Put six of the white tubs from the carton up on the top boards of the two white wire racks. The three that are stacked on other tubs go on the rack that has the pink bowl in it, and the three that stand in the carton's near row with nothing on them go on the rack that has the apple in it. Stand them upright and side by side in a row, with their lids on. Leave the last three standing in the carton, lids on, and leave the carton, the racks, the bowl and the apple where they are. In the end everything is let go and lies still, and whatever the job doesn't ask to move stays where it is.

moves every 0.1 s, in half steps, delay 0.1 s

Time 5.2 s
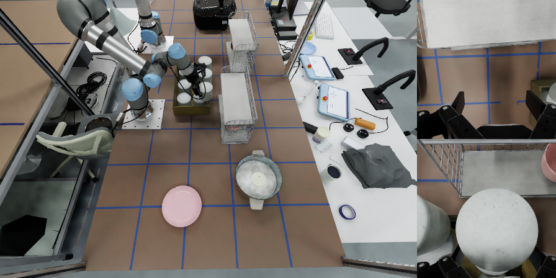C561 R488718459535594502504500400088 L519666592504600500499500400087

R502506502
hold
hold
hold
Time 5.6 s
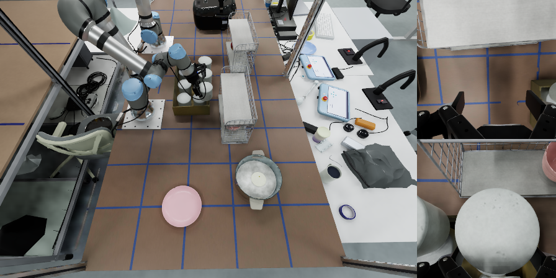C561 R488719459535594502504500400088 L519666592504600500499500400087

hold
hold
hold
hold
R500498498500500500460
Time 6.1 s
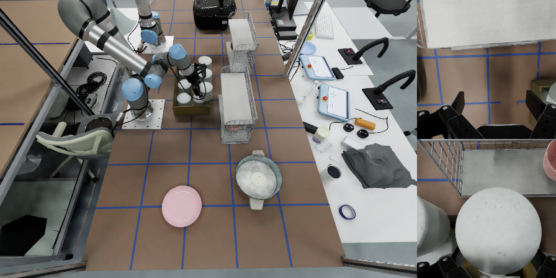C561 R488719459535594502504500400088 L519666592504600500499500400087

R500498498500500500460
R500498498500500500460
hold
R500498500500500500460
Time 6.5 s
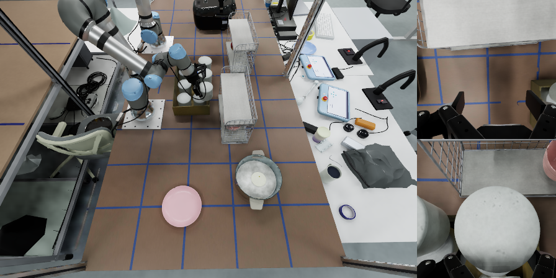C561 R488719459535594502504500400080 L519666592504600500499500400087

R500500500500500500460
R500500500500500500460
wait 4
R500488500
R500476500
R500464500
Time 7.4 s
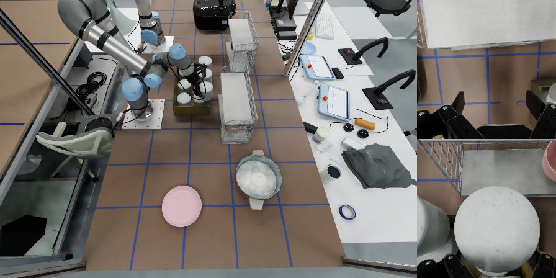C561 R488719459535594502504500400080 L519666592504600500499500400087

R500456500
R500452500
R500452500
R500450500
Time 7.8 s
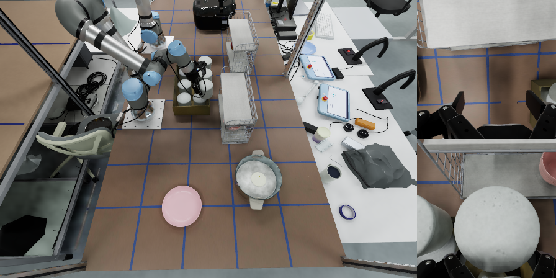C561 R488713459535594502504500400080 L519666592504600500499500400087

R500458500
R500456500
R500456500
R500454500
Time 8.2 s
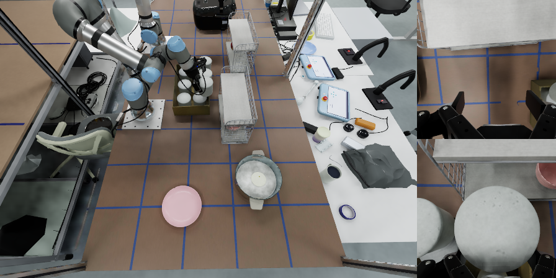C561 R488708459535594502504500400080 L519666592504600500499500400087

R500452500
R500450500
R500450500
R500450500
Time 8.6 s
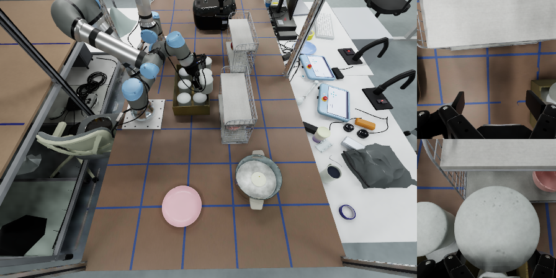C561 R488702459535594502504500400080 L519666592504600500499500400087

R500456500
R506460496
R512462492
R518462488
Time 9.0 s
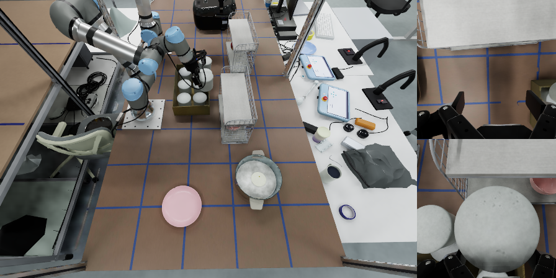C561 R488697459535594502504500400080 L519666592504600500499500400087

R520460486
R522460484
R524460482
R524462484
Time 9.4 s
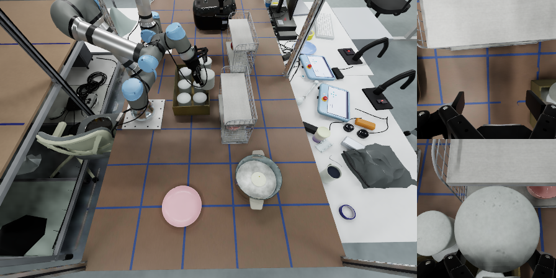C561 R491692457535594502504500400080 L519666592504600500499500400087

R518472488
R512482492
R506490494
R504496498
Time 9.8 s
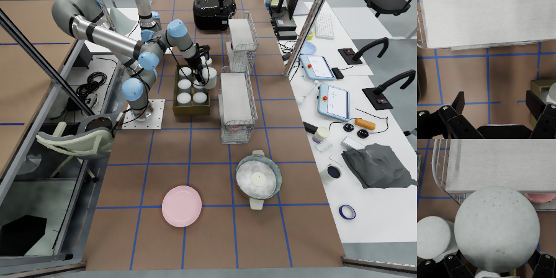C561 R493689456535594502504500400080 L519666592504600500499500400087

hold
hold
hold
hold
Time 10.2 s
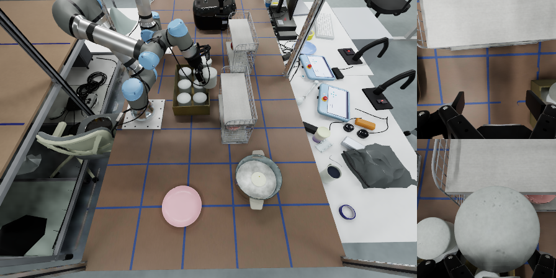C561 R493689455535594502504500400080 L519666592504600500499500400087

hold
R518498484
R569486441
R639478372500502498490
R702476294500504496490
R676480316
R689494270
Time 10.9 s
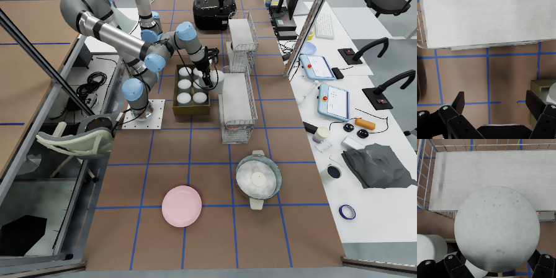C561 R510686440535594502503500400080 L519666592504600500499500400087

R634500322
R632512302500502496490
R606516325
R576514367
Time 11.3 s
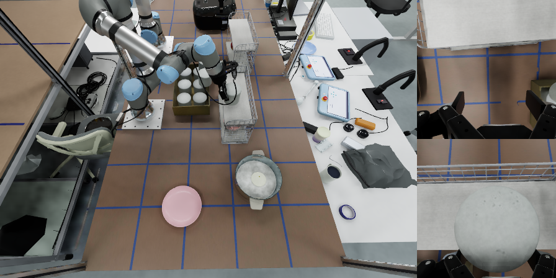C561 R527687417536593501503500400080 L519666592504600500499500400087

R549510409
R525504450
R514502474
R506500488
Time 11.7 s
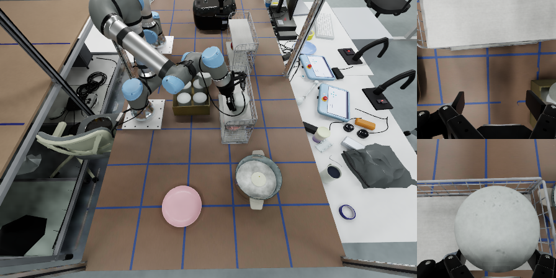C561 R533688406537593501502500400080 L519666592504600500499500400087

hold
R496498506
R496498510
R494498510
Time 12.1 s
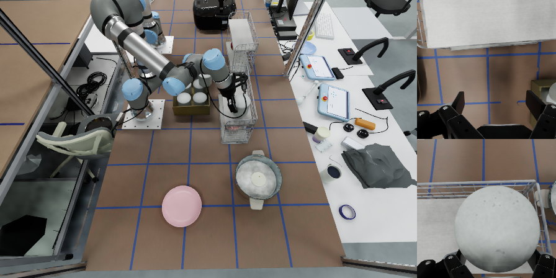C561 R534688405537593501502500400080 L519666592504600500499500400087

R494498510
R496498508
R498500504
hold
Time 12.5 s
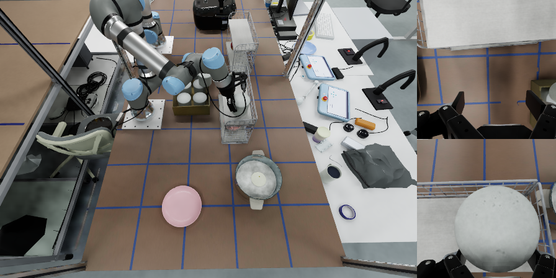C561 R533688406537593501502500400080 L519666592504600500499500400087

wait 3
R500504498
R500508498
R500510498
R498512498
R498512498
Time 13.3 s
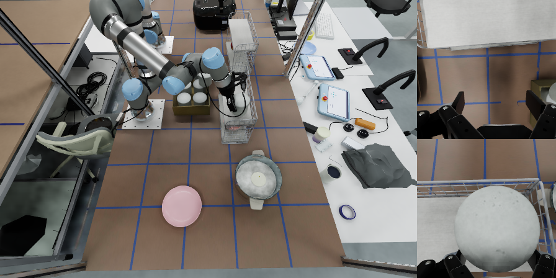C561 R533688406537593501502500400080 L519666592504600500499500400087

R498512498
R500512500
R500510500
R500510500
